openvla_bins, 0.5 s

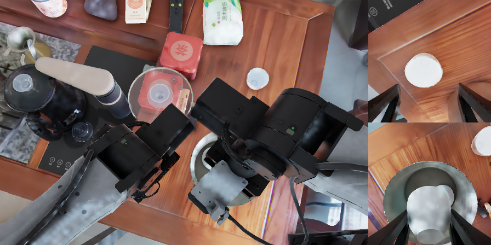R 83 93 466, -12 39 91, -75 -64 17, 48. L -71 104 537, 0 24 97, 67 -72 18, 71. Camera 630, 1 -24 -97

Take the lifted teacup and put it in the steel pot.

128 128 128 127 128 128 108 128 128 128 128 128 128 186
